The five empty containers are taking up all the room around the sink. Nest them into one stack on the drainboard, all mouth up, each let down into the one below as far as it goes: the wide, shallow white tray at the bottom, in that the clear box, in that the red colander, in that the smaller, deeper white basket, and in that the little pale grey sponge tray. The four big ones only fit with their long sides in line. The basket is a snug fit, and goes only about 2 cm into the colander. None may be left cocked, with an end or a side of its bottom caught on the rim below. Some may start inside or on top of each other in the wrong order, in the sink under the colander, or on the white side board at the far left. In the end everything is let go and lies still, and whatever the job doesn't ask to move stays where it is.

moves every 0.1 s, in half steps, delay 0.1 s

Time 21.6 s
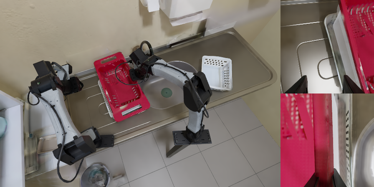C562 R487695377459587526587529540013 L422665347511584553596477517039

R500514500500498502522
R504514499498500500518
R511522498
R518506499495500493500
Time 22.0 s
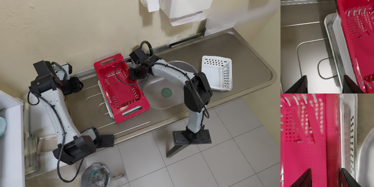C562 R485693378455585527585532541033 L422665347511584553596477517039

R524486500495500493500
R539462497497502493500
R551438497499502494500
R591436480503508492507
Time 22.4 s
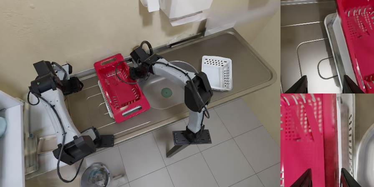C562 R487690378455585527586532540033 L422665347511584553596477517039

R622448465506512489507
R657476453503516484500
R676502456501520482500
R683522478498522479500
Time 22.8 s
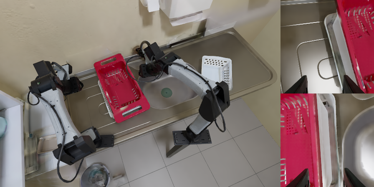C562 R505678373455583535588533535039 L422665347511584553596477517039

R685534490496520479500
R679536501495516481500
R675540501493512482500
R668540502490508486500
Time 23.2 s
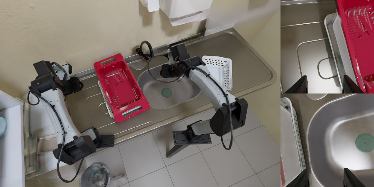C562 R539679375468584544595527518039 L422665347511584553596477517040

R662538504490506490500
R655540505487504492500
R652542505487502494500
R649548510485500495500
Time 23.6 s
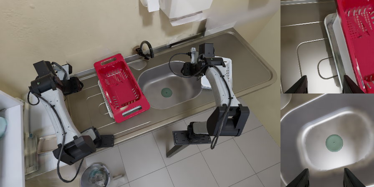C562 R565681378476584548597524507039 L422665347511584553596476517040

R647542516486500498500
R648532522490500498500
R648528524492500499500
R646530524492502501500
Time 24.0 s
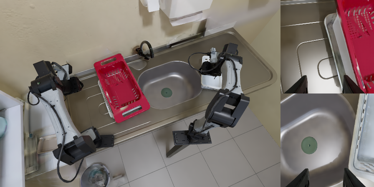C562 R593685383483586547598521496039 L422665347511584553596476517040

R646534524489504502500
R646538524489504504500
R646540522489506504500
R641544519489506506500
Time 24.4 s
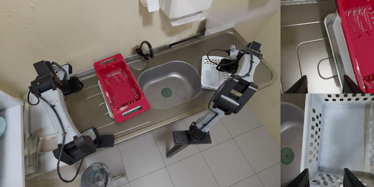C562 R624688390490587549597519487039 L422665347511584553596476517040

R635548518488508508500
R611554514488506510500
R588562510488504510500
R539572499488500512500
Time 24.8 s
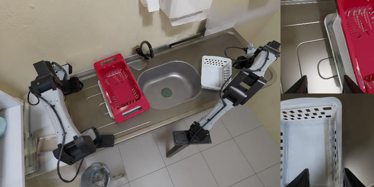C562 R648692395496587550597517480039 L422665347511584553596476517040

R507576495487498514500
R489564492488496512500
R487554494490496510500
R487550494490496510500
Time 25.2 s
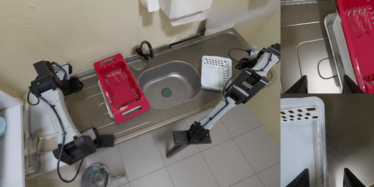C562 R651695394496587549596517478039 L422665347511584553596476517040

R487548494490496510500
R487544494490496510500
R485544493490496512500
R485540493490496510500
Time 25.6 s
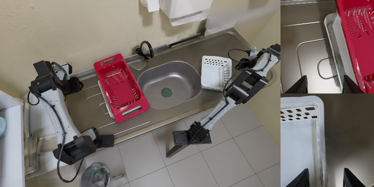C562 R651697394495587549596517478039 L422665347511584553596476517040

R487530492492498509500
R489514494495498505500
R492502497
R496498501
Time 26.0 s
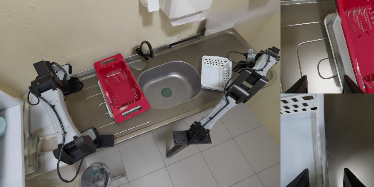C562 R650702393491589545596520479039 L422665347511584553596476517040

R498496502
hold
hold
R502496500
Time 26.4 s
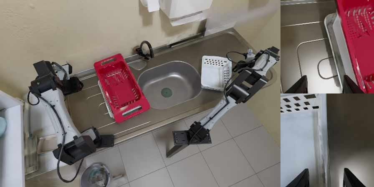C562 R649702393490589545596521479039 L422665347511584553596476517040

R502496500
R502496500
R502496500
R502496500
R502496500
R502496500
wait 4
R497520506504500501500
R490544510506498499500
R485566514508498499500
R485566516509498497500
R494542523511500494500
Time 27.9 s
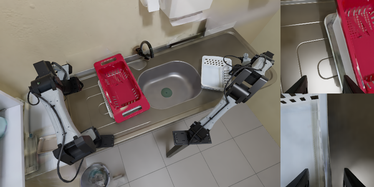C562 R646711393487589544595524480039 L422665347511584553596476517040

R502526525512500492500
R504510521509502494470
R506502513507502495470
R503498509505502497483
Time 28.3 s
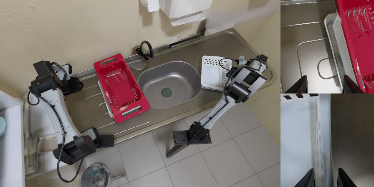C562 R646716395489588547596522481010 L422665347511584553596476517040

R499498504
R498500502502502500490
R496500501502502500490
R496498501502502500493
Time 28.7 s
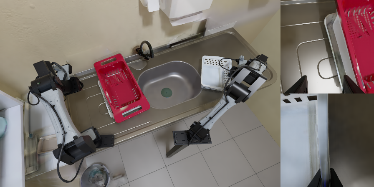C562 R646716396490587548596521482008 L422665347511584553596476517040

R498498500502502500493
R496480499500500500493
R494460499
R472432489500496500493
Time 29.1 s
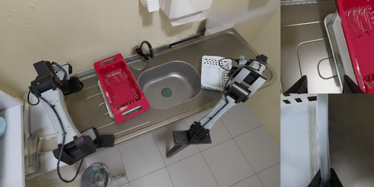C562 R646716396490587548596522481008 L422665347511584553596476517040

R451406477500494500493
R412384460502488498493
R380380444502484498493
R356396432500480500493
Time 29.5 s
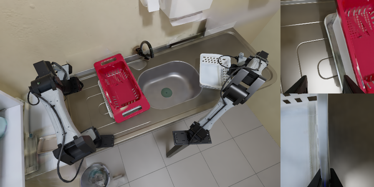C562 R638705392488587548596522484008 L422665347511584553596476517040

R350408431498478500493
R350420429498478502493
R350426429498478502493
R350428429498478502493
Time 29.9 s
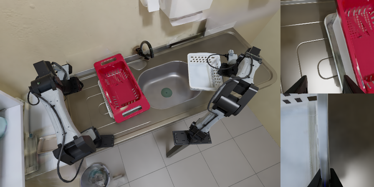C562 R613690382484587547598521496008 L422665347511584553596476517040

R350430431497480504493
R348434432495484503493
R350440433493486503493
R349446436491488503493
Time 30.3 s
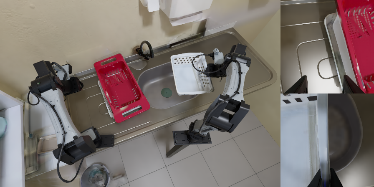C562 R586677373476585547597521512008 L422665347511584553596476517040

R354450441492490501493
R356456452492494501493
R359454461494496499493
R360452479498500498493
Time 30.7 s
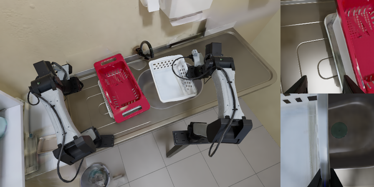C562 R557670364468586540594523527008 L422665347511584553596476517040

R361448495502502498493
R359456516502504498493
R356470533501506496493
R352484553501506496493
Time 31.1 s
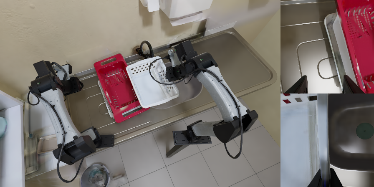C562 R530664359463587533590524537008 L422665347511584553596476517040

R350490567505504497493
R353500582508502499493
R354508592510500500493
R374518589510500502493
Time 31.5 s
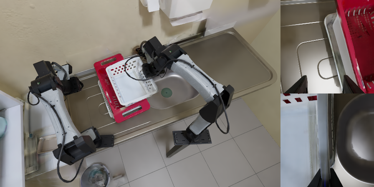C562 R504667365465590526588523541008 L422665347511584553596476517040

R392524582510500502493
R434526561510502502493
R464524544512502502493
R484508532512502502493
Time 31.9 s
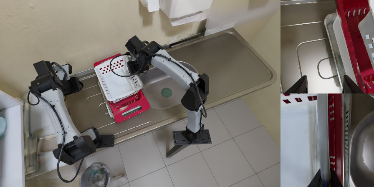C562 R488675373465590524588523543008 L422665347511584553596476517040

R491498527512502502493
R493490525512502502493
R493490525512502502493
R496490524512502502493
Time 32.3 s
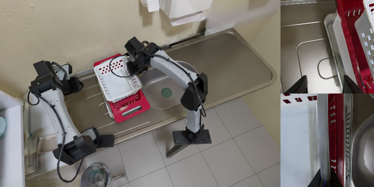C562 R487676374464590525587523543008 L422665347511584553596476517040

R496492522510502502493
R498494520508502499493
R500496514506502499493
R500496510
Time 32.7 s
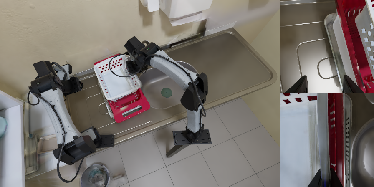C562 R486676376464589528588522543008 L422665347511584553596476517040

R499496508
R499498506
R497498504
hold
